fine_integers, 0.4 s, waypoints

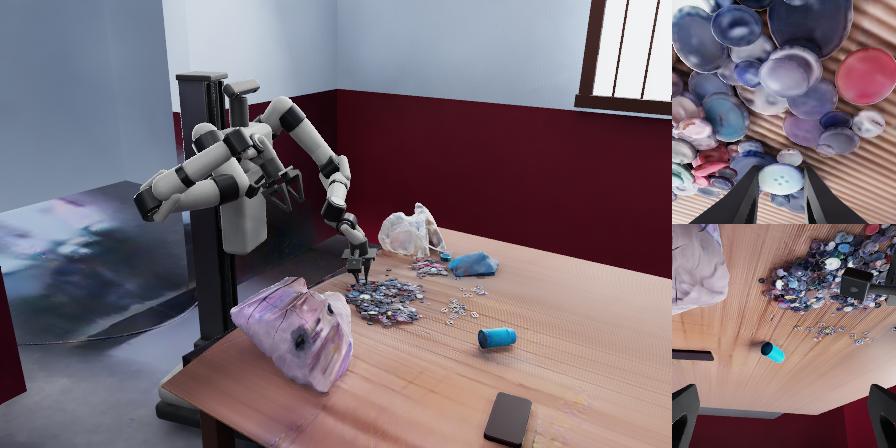R 279 -248 310, 56 0 -83, -2 100 -2, 89. L 416 -48 13, 10 6 -99, -98 -14 -11, 24. Camera 909 -1657 811, -32 88 -34, 94 34 0
27865,-24770,31031,-306,25457,-140,8926,41601,-4799,1317,-22954,19791,-551,2356

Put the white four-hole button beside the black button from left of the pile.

27865,-24770,31031,-306,25457,-140,8926,41497,-4503,3081,-22924,19834,-523,1592
